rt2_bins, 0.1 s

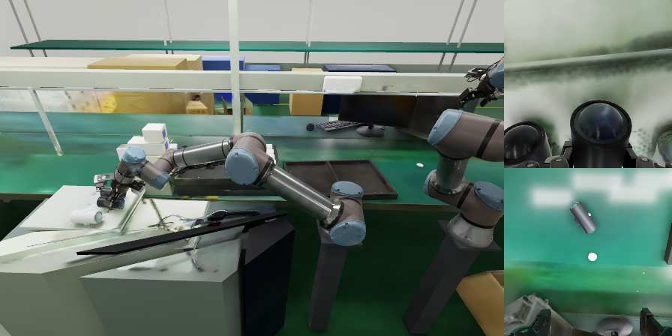R 373 -331 381, 50 -3 -87, -1 100 -5, 88. L 37 1253 37, 6 57 -82, -99 10 0, 49. Camera -861 599 796, 85 4 -53, 5 -100 0

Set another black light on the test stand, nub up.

0 131 127 114 128 137 134 41 128 128 132 128 128 128 76
